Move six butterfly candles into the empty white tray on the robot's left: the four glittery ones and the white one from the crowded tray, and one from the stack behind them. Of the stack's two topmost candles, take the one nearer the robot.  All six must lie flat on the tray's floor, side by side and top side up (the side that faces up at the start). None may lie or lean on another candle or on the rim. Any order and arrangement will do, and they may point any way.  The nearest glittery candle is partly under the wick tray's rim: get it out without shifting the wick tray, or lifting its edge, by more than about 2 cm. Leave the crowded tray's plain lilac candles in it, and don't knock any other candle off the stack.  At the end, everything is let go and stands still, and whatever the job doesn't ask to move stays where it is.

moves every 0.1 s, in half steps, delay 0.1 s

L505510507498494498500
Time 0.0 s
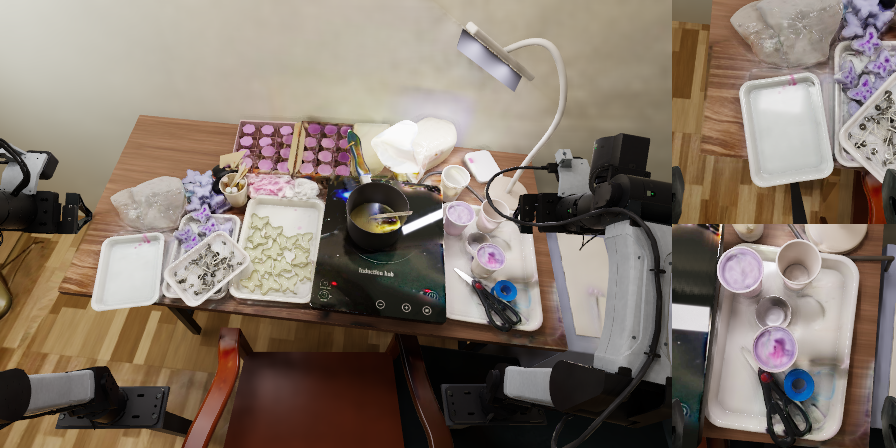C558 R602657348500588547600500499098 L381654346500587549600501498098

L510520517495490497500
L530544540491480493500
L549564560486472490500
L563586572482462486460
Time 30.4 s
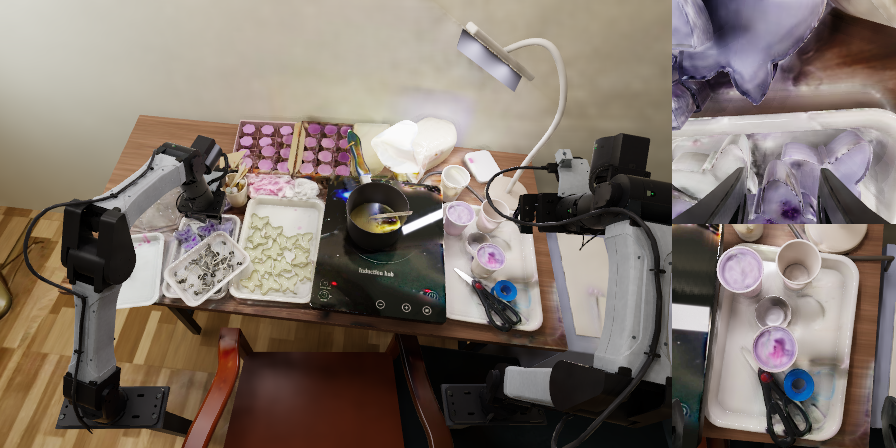C558 R602657348500588547600500499098 L427722386502600503600499491036

L492522483493498505475
L492520485493498505488
L492520485493498505492
L492520485493498505492
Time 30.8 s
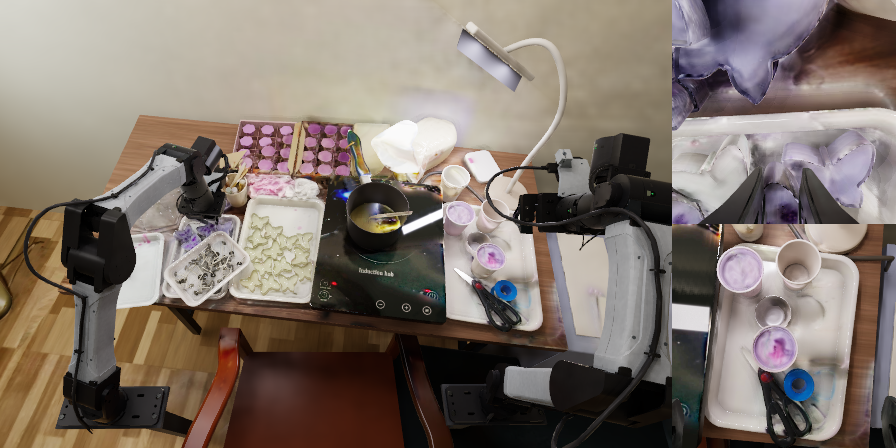C558 R602657348500588547600500499098 L427722386502600503600499491019

L492520485493498505492
L492492499502498502490
L490462514510498497490
L488460518512498496490
L489460522514498496490
L487458524516498496490
L487458524516498496490
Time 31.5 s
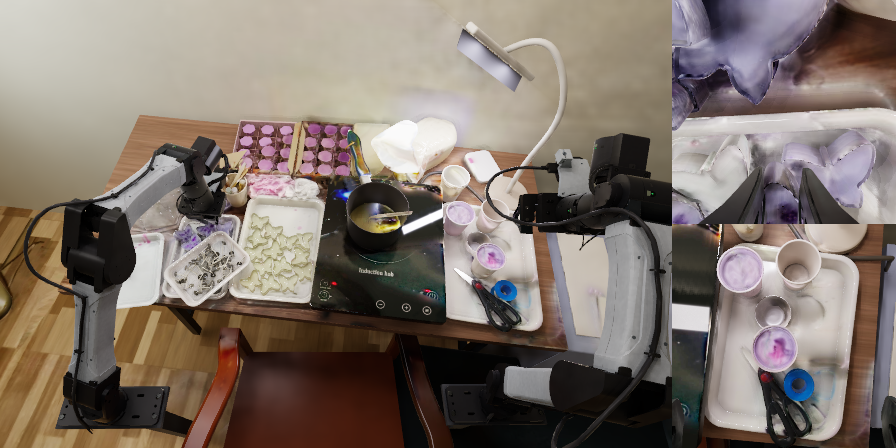C558 R602657348500588547600500499098 L427722386502600503600498491019

L486450518516498496490
L488444512514500496490
L493418507520502495490
L499396504523502495490
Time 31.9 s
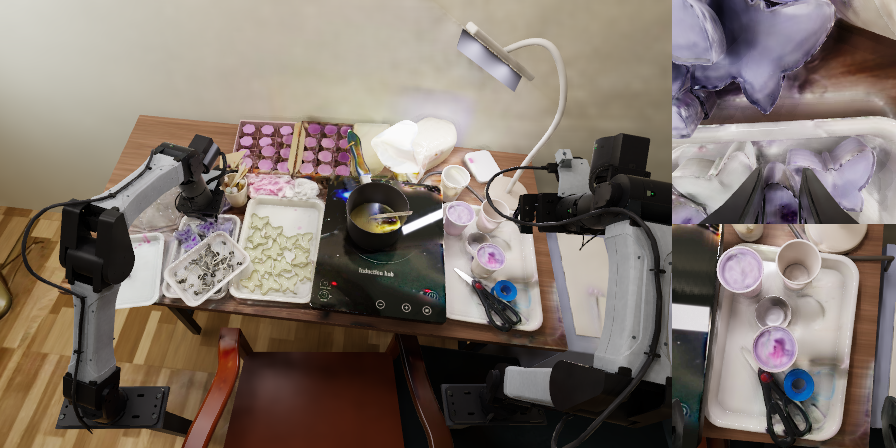C558 R602657348500588547600500499098 L426720387503600506600498491019

L465390483525502494490
L432400461526504496490
L398436436518506499490
L378468420510508503490
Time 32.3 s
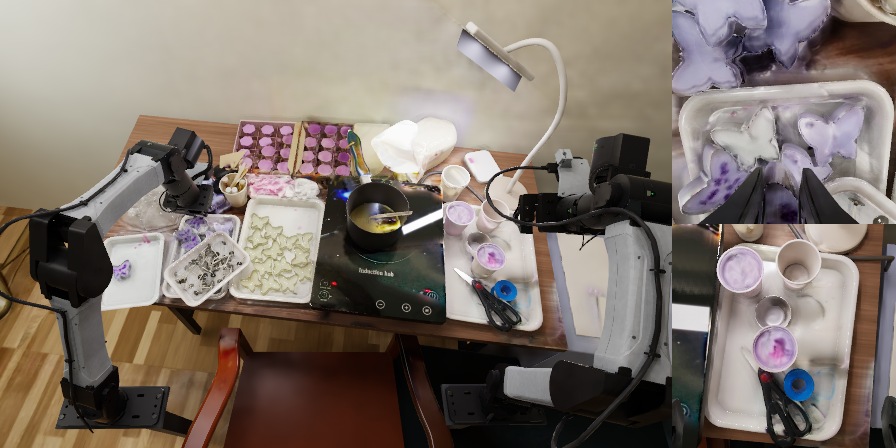C558 R602657348500588547600500499098 L418708382505598517600496491019

L378492408505512503490
L384500405505516505490
L397498415506516503490
L409494426506516503490
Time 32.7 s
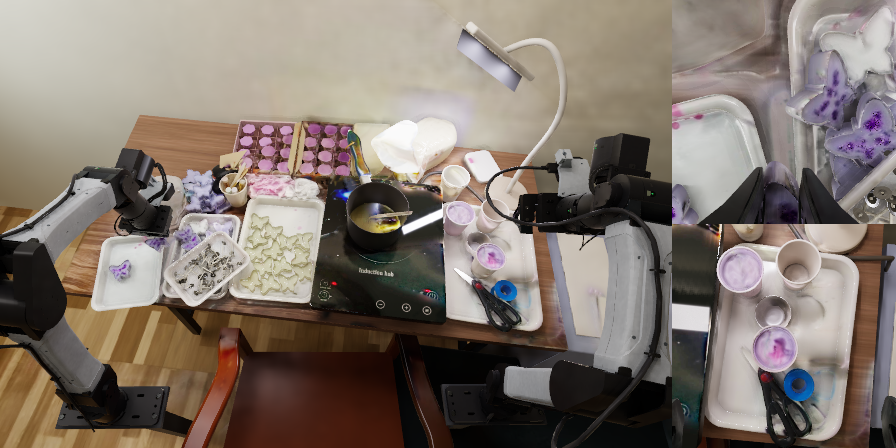C558 R602657348500588547600500499098 L400711368503599515599498489019

L436504446505516503490
L458514461502514502490
L487526478498514500490
L502532486494510499490
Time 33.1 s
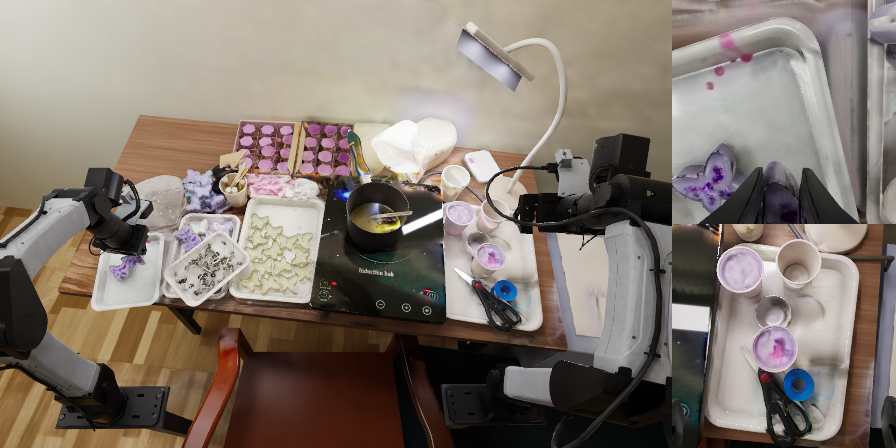C558 R602657348500588547600500499098 L390715358502599513599500484019

L505520493498508498490
L503514494
L501504494
hold
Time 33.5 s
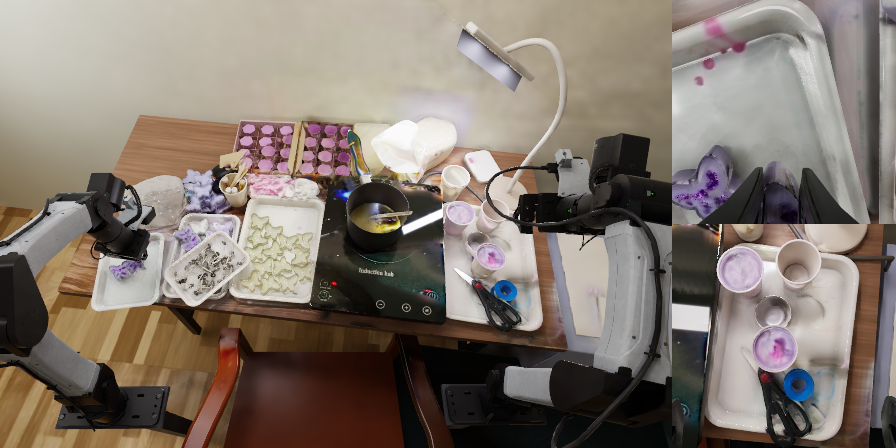C558 R602657348500588547600500499098 L390717358503599511598499482019

hold
hold
hold
hold
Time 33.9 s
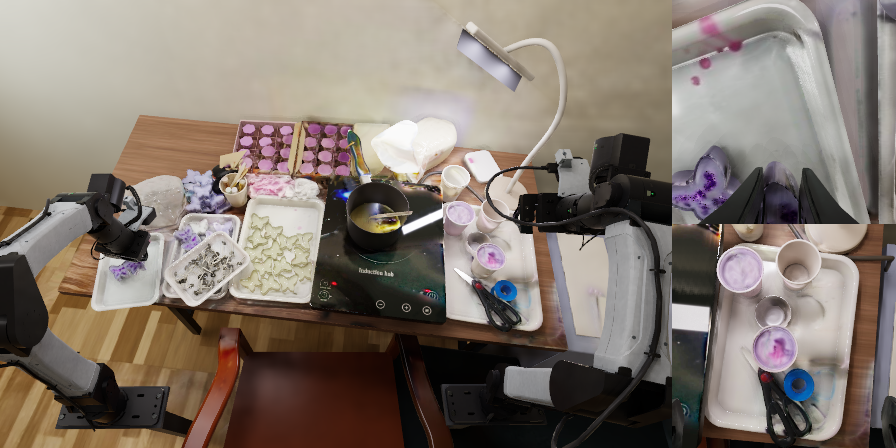C558 R602657348500588547600500499098 L390718358503599511598499481019

hold
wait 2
L502500502500502500490
L504506501498504500490
L506516501496508501490
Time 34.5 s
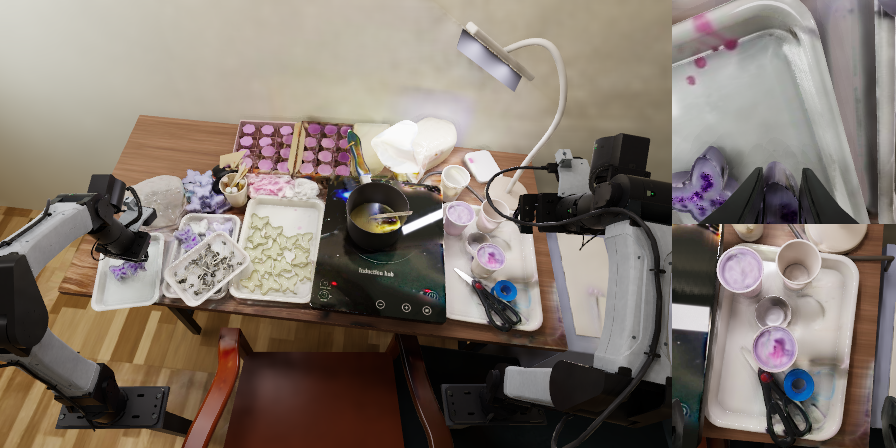C558 R602657348500588547600500499098 L390718357504599511598498480019

L506528501492512501490
L506538497490510501490
L506542497488508500490
L506536497490506499490
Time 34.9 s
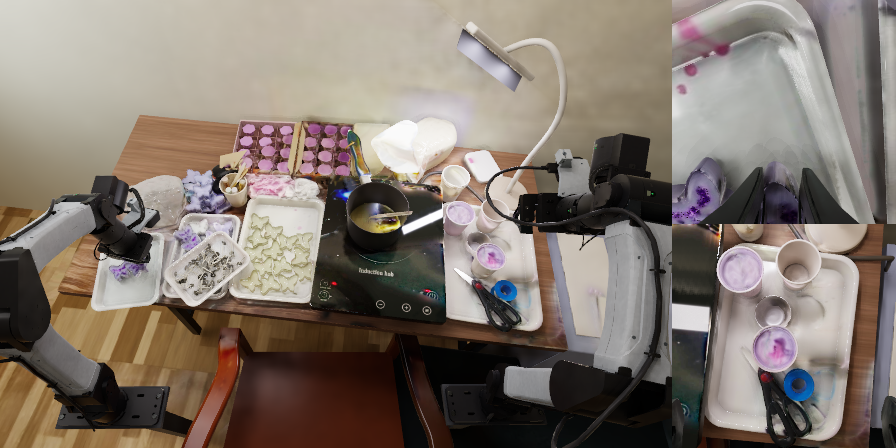C558 R602657348500588547600500499098 L391722358504600508597498476019

L504532497490504499490
L504524497492502501490
L504518497494502501490
L504514499
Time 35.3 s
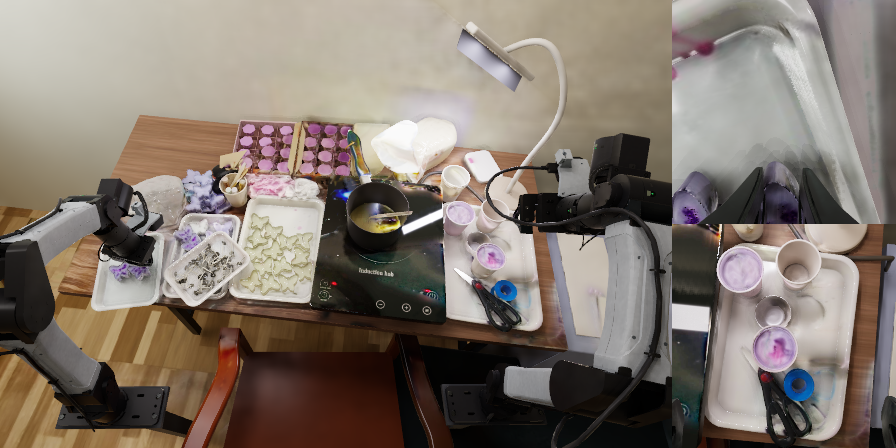C558 R602657348500588547600500499098 L391725358504600505597497475019

L504512499
L504512497
L504512497
L504512497
L504512497
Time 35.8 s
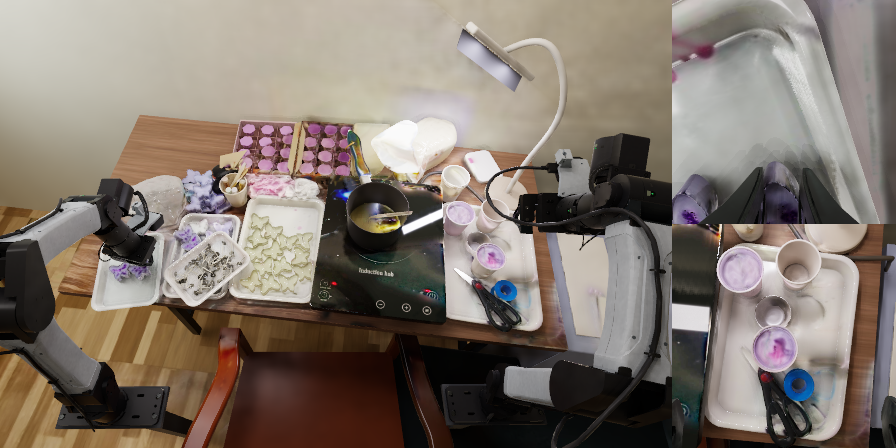C558 R602657348500588547600500499098 L391725358504600505597497475019

L502508498
hold
hold
hold
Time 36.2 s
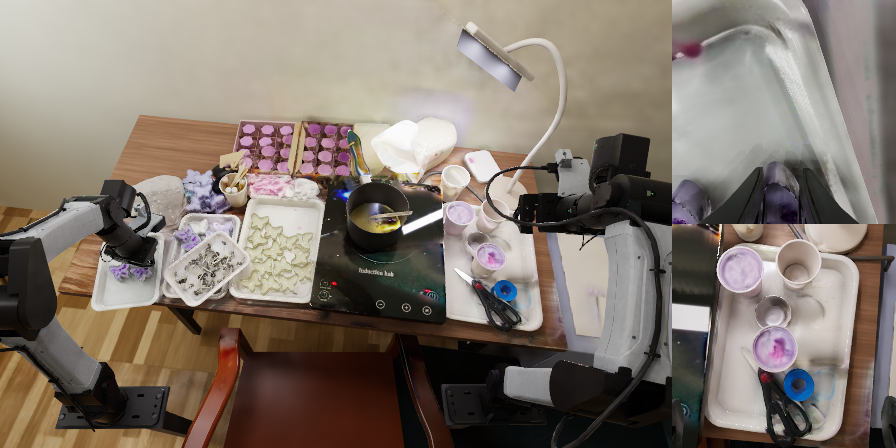C558 R602657348500588547600500499098 L391726357504600504597497474019

L498500500500500500514
L498500500500500500508
L498480500504500501500
L498458502510498501500
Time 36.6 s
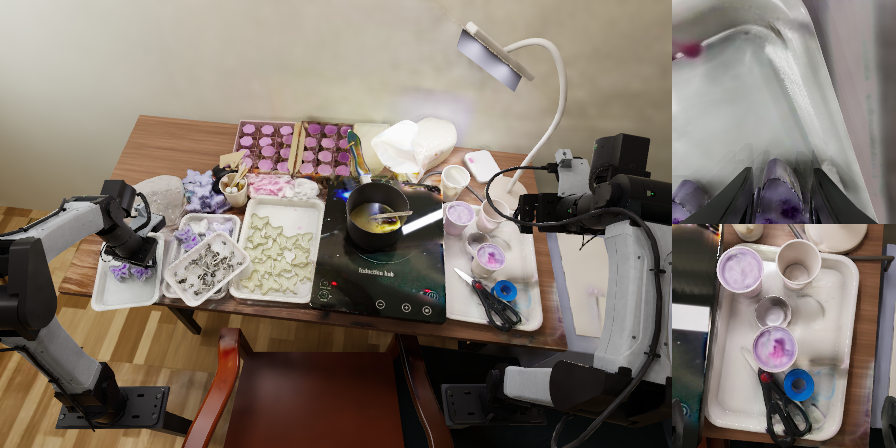C558 R602657348500588547600500499098 L391726357504600504597497474027

L497422508521500503500
L495388519533504505500
L506398529524524515500
L515424536511546523500
